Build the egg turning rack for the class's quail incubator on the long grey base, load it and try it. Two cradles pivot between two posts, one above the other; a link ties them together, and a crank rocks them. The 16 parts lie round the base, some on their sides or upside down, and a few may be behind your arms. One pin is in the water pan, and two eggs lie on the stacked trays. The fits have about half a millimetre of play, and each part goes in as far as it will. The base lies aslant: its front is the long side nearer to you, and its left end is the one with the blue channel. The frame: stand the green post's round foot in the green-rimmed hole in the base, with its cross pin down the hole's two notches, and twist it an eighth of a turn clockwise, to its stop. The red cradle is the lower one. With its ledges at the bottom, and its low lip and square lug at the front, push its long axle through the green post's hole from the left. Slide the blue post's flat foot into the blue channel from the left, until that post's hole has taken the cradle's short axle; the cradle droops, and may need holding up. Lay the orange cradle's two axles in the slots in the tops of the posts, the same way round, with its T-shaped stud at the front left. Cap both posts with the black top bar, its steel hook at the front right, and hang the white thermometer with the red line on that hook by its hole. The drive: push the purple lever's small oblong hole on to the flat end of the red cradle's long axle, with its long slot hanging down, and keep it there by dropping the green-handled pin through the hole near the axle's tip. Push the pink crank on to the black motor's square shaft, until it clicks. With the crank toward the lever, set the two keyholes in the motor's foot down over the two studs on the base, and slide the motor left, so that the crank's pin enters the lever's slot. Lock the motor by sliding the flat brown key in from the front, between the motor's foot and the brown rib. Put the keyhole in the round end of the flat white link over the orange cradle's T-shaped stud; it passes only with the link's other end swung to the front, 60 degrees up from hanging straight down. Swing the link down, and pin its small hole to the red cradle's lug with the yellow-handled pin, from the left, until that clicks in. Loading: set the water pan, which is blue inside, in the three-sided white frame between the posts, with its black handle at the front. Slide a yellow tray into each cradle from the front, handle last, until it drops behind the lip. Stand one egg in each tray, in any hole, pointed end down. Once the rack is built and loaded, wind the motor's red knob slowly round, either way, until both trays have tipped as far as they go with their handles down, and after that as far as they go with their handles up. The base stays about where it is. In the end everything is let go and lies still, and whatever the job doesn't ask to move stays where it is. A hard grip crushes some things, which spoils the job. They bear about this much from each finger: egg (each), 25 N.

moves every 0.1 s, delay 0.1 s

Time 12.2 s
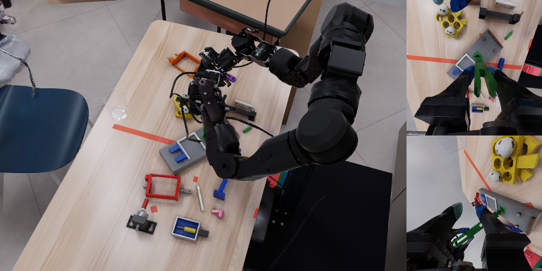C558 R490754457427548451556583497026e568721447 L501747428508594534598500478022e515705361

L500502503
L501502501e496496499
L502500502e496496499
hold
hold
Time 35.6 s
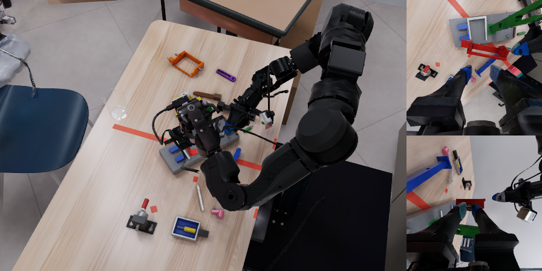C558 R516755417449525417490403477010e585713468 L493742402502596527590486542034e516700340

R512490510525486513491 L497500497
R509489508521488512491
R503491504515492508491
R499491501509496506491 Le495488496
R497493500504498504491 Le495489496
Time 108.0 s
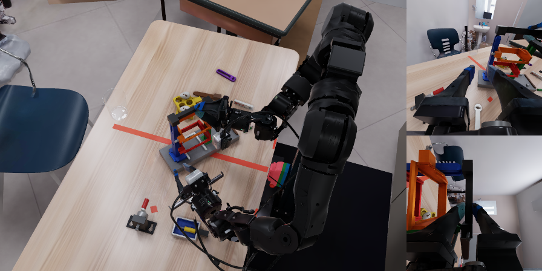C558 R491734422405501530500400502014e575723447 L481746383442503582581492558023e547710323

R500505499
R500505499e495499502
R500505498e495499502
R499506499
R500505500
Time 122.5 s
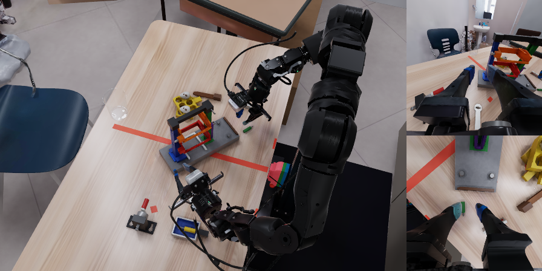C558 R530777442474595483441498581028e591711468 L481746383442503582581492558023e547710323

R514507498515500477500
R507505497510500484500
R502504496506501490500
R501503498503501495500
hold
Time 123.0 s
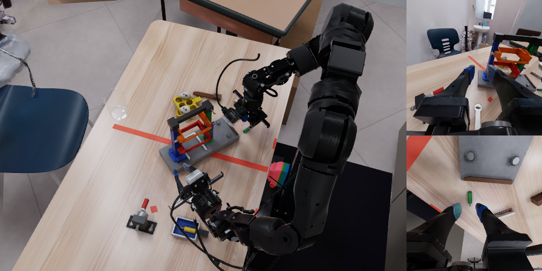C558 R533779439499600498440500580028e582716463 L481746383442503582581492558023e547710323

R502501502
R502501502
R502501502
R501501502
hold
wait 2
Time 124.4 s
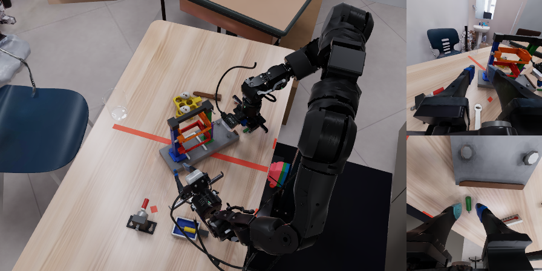C558 R534787441500600500442500581021e581718461 L481746383442503582581492558023e547710323

R499500498500499501486
R499500498500499501491
R499500498499499501491
R499500497499499500491
R499500498
R499500498
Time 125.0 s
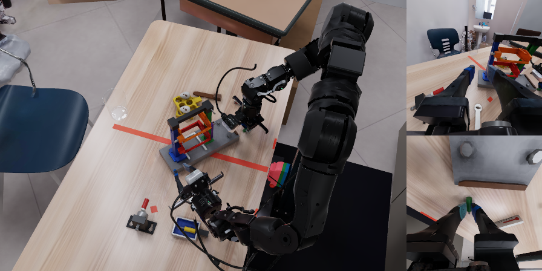C558 R533787440499600500441500581009e581718461 L481746383442503582581492558023e547710323

hold
hold
R501492500499500502491
R501483499498501503491
R494475492490501514491
R485471488483501526491
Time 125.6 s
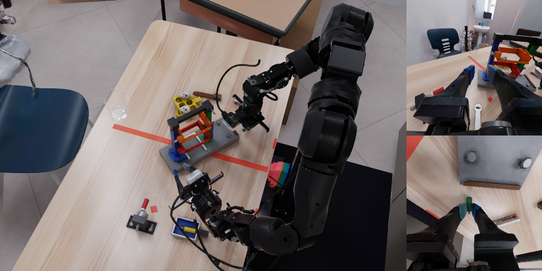C558 R532783439493600495440500580009e583716463 L481746383442503582581492558023e547710323

R482470489481501529491
R481471489480501529491
R481473491481501528491
R484477493482501526491
R482478494482501526491
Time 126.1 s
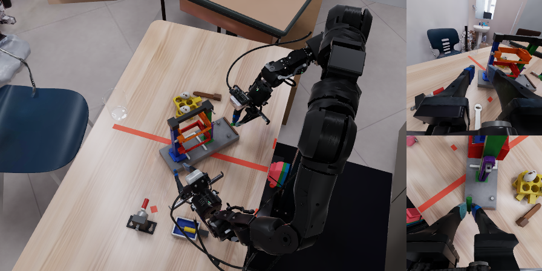C558 R521767432444574463442497582009e595710469 L481746383442503582581492558023e547710323

R483481496483502525491
R482481497483502525491
R482482495483501525491
R482484499484501523491
R481485502485502522491
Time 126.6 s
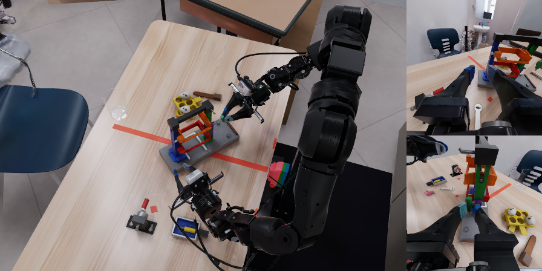C558 R510755429419523447445497583009e596712465 L481746383442503582581492558023e547710323

R486493505490502515491
R490501506494501509491
R495507505497500504491
R498512502
R500509501
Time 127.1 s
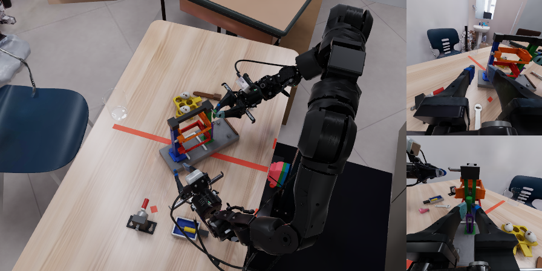C558 R505753431415498447447497585009e588717461 L481746383442503582581492558023e547710323

R499503500
hold
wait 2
R499503499501500499491
R499506499501500498491
R499507499501500497491
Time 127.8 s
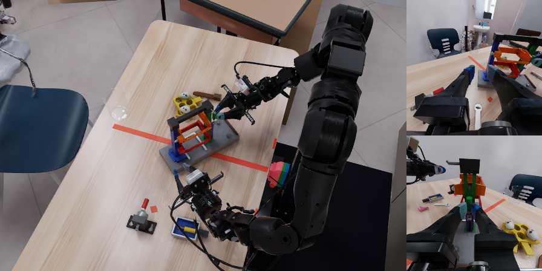C558 R505755431415499447447498585009e587718460 L481746383442503582581492558023e547710323

R499505499
hold
hold
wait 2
R500503500
R500504500
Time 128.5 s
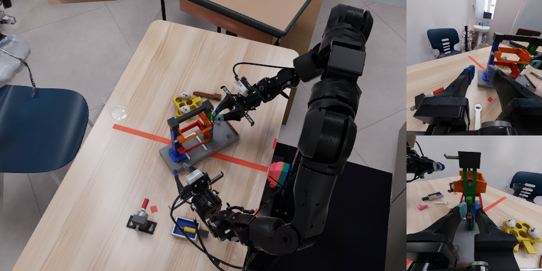C558 R505756430415501447447498585009e586718460 L481746383442503582581492558023e547710323

R500505500
R500506500
R500507500
R500507500
R500503500
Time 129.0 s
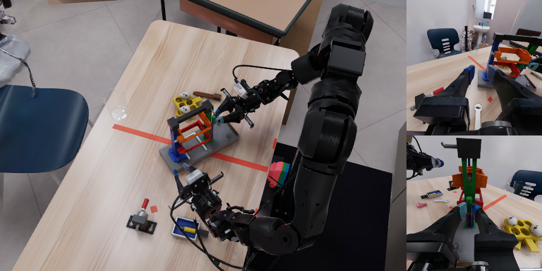C558 R505759430415502447447498585009e585719458 L481746383442503582581492558023e547710323

hold
hold
hold
R500500500500500500514 L496504495497496497500
R500500500500500500510 L491507491495493494500
R507499505500500500506 L484515478489485488508
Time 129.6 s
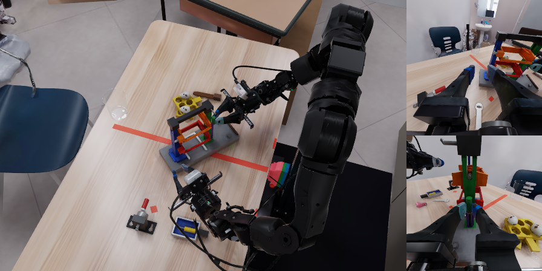C558 R505760430415501447447498585015e584719458 L479747382440507579579491561023e547710323

R513499511 L479524466484478482508
R517500513 L477528460482475480510
R516501510 L476529459482474479507
R509499505 L477529462484477482509
R504499503 L477528467486480485506
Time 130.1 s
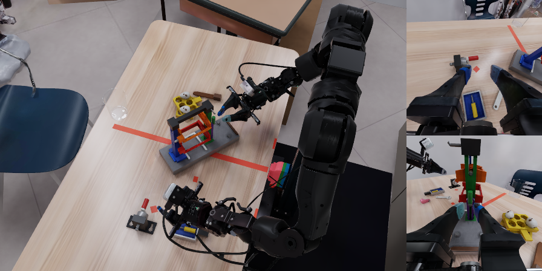C558 R510760434416502446446498584018e587718460 L467763361424553537541495591039e547708321

R501499501 L483525477491487489500
R501500502 L489519488496494494500
R501499502 L495511495498497498500
R501499501 L500505500
L501502502
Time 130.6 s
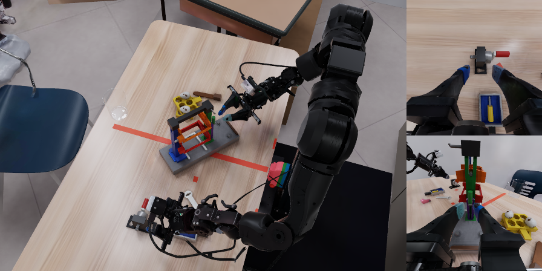C558 R510760434416501446446498584018e588717461 L461770354426563521527500596041e542711326

L501501501
L501501501
L501501502
L501501502
hold
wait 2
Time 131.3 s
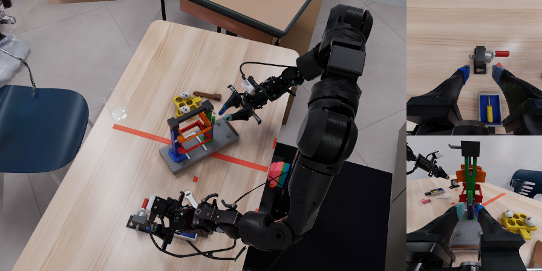C558 R510760434416501446446498584018e588717461 L461770354426563521527500596041e541711327

L497504502
L493507503
L490509503
L488508502
L490508502
L492507501
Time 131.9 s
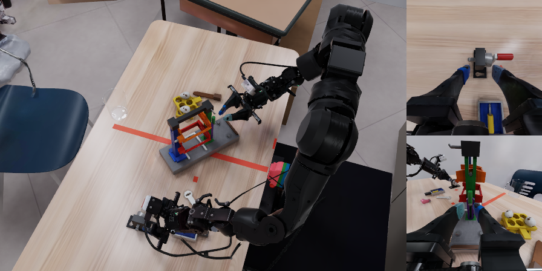C558 R510760434416502446446498584018e588717461 L458774356426564521527500596041e539713330

L495504500500500500460
L498500499500500500460
L499499500500500500474
L499499500500500500482
L499499499500500501482
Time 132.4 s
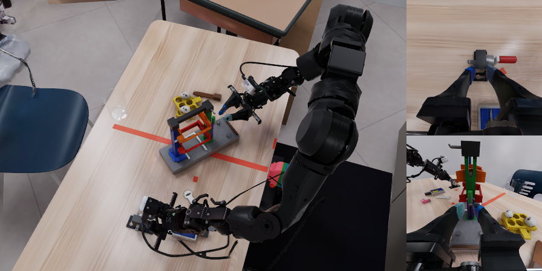C558 R510760434416501446446498584018e588717461 L456776356426564521527501596020e537713331

L499499500500500501482
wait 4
L500493500
L500486500
L515481514502508500490
L529480527504515500490
L543488539505520499490
L549493541504522500490
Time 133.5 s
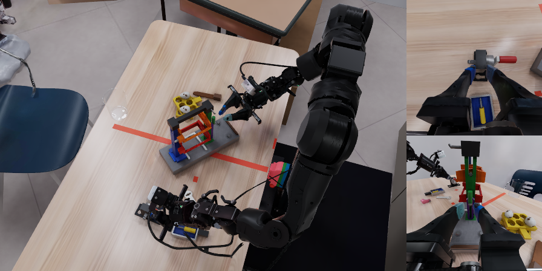C558 R510760434416501446446498584018e588717461 L466769366431563535543497590020e542711326

L552497540503522501490
L552499538502522501490
L552501538501520500490
L552502538500519501490
L549503535499517501490e512505502
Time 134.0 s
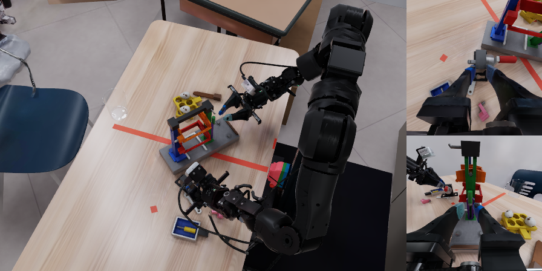C558 R510760434416501446446498584018e588717461 L491770383447562558572497570020e548709321

L546505532498515500490e512507505
L536507524498511499490
L526508516498508499490
L511509507499504500490
L503510503
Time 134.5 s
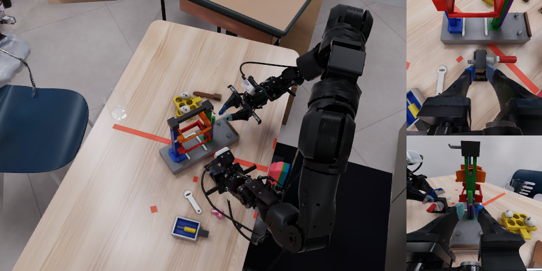C558 R510760434416501446446498584018e588717461 L509774396461564566585499552020e552711323

L499506500
L499501501
hold
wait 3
L499500500501500500514
L499500500501500500514
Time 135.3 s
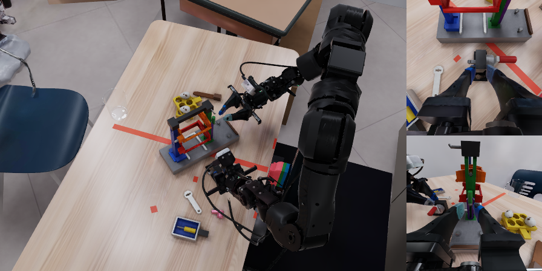C558 R510760434416501446446498584018e588717461 L509775396461564566585499552021e552712324

L500500500500500500511
hold
hold
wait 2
L503494493
L507488487
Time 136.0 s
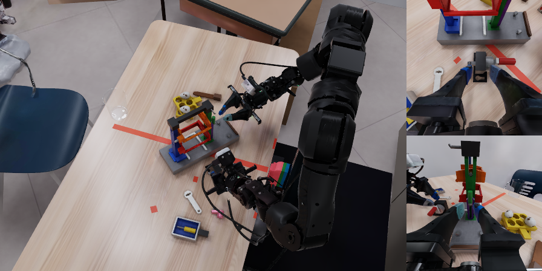C558 R510760434416501446446498584018e588717461 L509774396460563566586499552032e551711324

L506488481492504498500
L504490479485508497500
L499495480478514496509
L498501481472519495509
L496504482470519495511
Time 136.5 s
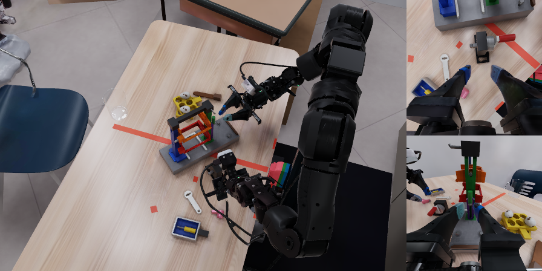C558 R510760434416501446446498584018e588717461 L512773385475582551592505538039e548706319

L496505481470519494507
L494506482471519494509
L493507481471518494506
L493508481474516495508
L493508483477514496506
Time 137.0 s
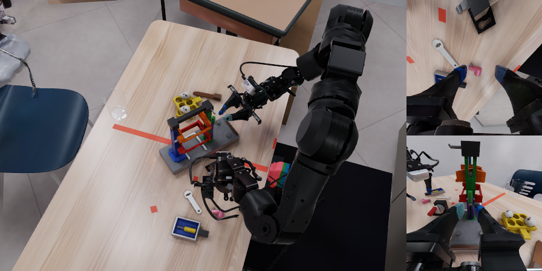C558 R510760434416501446446498584018e588717461 L511776374496600504600504501054e536708326

L494508485483509497500
L494507489490505498500
L496504492495502499500e490495502
L499501497e492494500
L498499498
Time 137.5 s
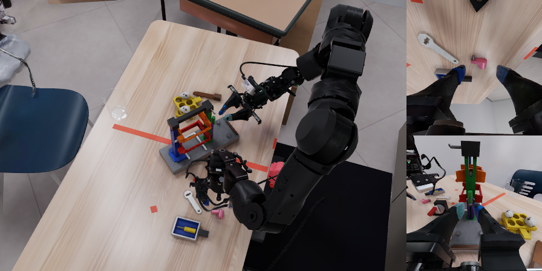C558 R510760434416501446446498584018e588717461 L509779369500599483599498487058e531710332

L498500497
L500500498
L500500498
hold
hold
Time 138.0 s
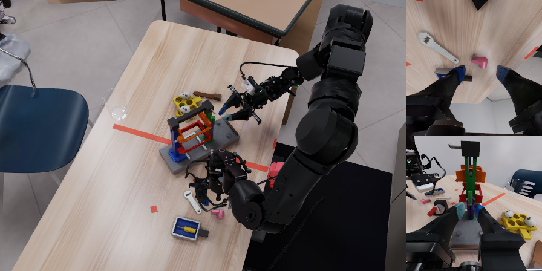C558 R510760434416501446446498584018e588717461 L509779369500598483599498488058e530709332

hold
L499507498
L498515497500501501500
L500519496
L504519498
L504512498500501499460e498501504
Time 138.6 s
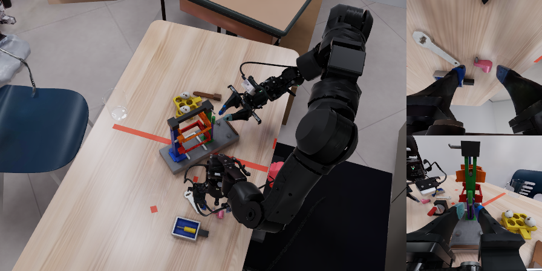C558 R510760434416501446446498584018e588717461 L508785367498599483599500488058e530710333

L503505499499500499460e496499502
L500500502500500500460
L499500501500500500465
L500500501500500500465
L500500501500500500465
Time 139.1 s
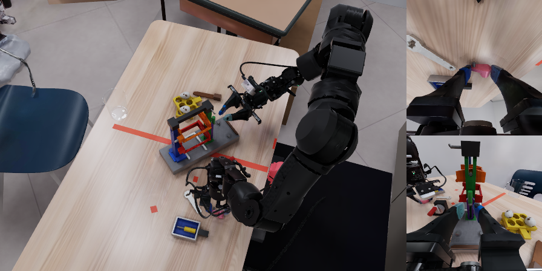C558 R510760434416501446446498584018e589717461 L509787367499598482599499487036e530710333

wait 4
R503500497501500499500 L498491503502497499490
R505500494502500497500 L496482505504494499490
R506502483506499492507 L488480509511482496490
R506503474510499488507 L485483512516471493490
R506502466510499486513 L482485511518466492490
R505503463510499485510 L485487510519465491490
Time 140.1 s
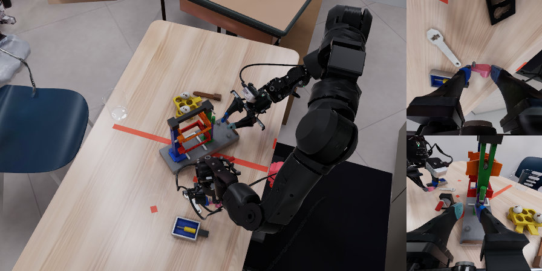C558 R513763426418522447445497584026e594716461 L506779373511599503598488517036e529708331

R503504463511500484513 L486489508518465491490
R501505463511500484509 L488491508518465490490
R499506462510501483513 L488491508519465490490
R496507464510503482509 L488492508519465490490
R491509467509503484514 L488493507519465489490
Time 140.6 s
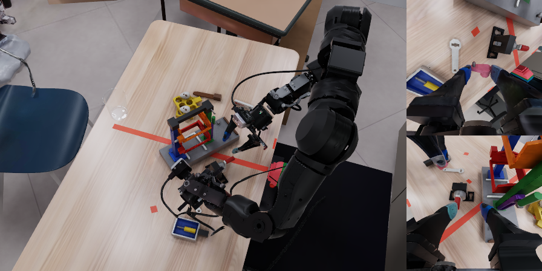C558 R516769410431560458446497584047e595718455 L498772381512587548566457561036e533708328

R488511470508503485511 L489493506519465489490
R487513482505503489506 L490493506518465489490
R486512490502502494500 L492493507518467489490e532519507
R491509499502501497500 L495494507516472492490e535523515
R495503500 L498495506514476493490
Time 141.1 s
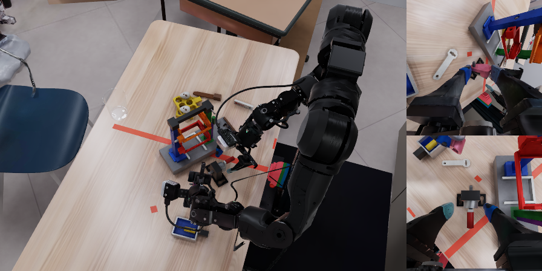C558 R511775400444576467450500586059e586723444 L491767385487565575513426566036e543713328

R497500500 L505500503507487496490
R498500499 L510501504503495499490
R498499499 L508501502e513506508
R498499499 L504500501e508506508
R498499499
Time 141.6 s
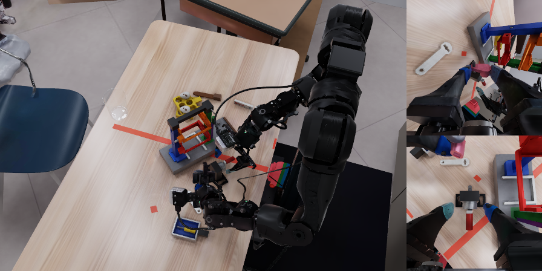C558 R511775400444576468450500586059e585723443 L493767387476558578498420560036e553718332

hold
hold
hold
hold
R495506498500499501500
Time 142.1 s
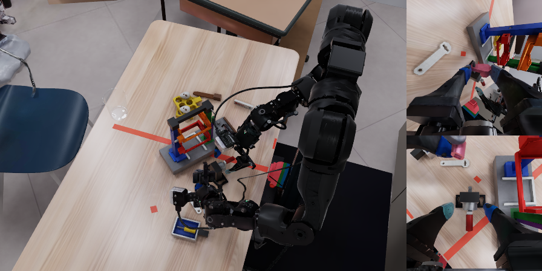C558 R510775400444576468450500586059e583724443 L493767387476558578498420560036e553718333

R490511495499499501500
R490514494
R491514494
R495509496500499500460
R499503499500500500460
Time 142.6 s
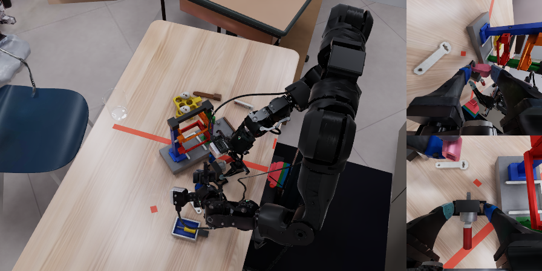C558 R506780398443575467450500586052e580724440 L493767387476558578498420560036e554718333

R501500500500500500460
R501500499500499500463
R501500499500499500463
R501500500500500500463
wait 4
R501493501498501500490
R501485501496501500490
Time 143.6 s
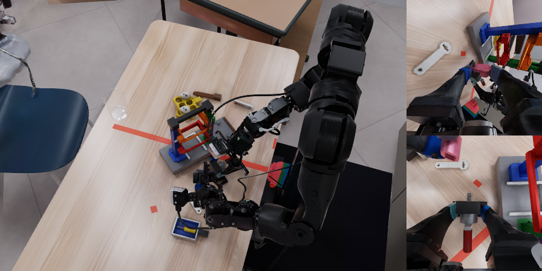C558 R506780397444576467449500586038e580724440 L493767387476558578498420560036e554718333

R500479493483504500490
R498477487472508500490
R498481488471508500490
R498484489474507500490
R496489492481506500490
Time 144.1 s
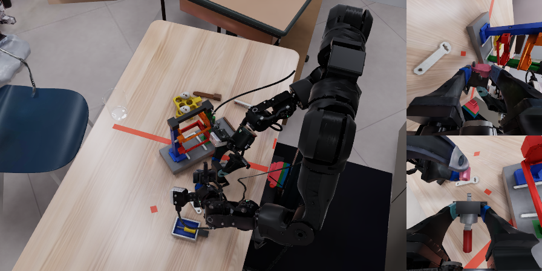C558 R506771392440560447456532584038e583724440 L493767387476558578498420560036e554718333

R495493493487504499490
R496494494493502500490e496500502
R497495497497501501490e497500504
R497497499
R497497501
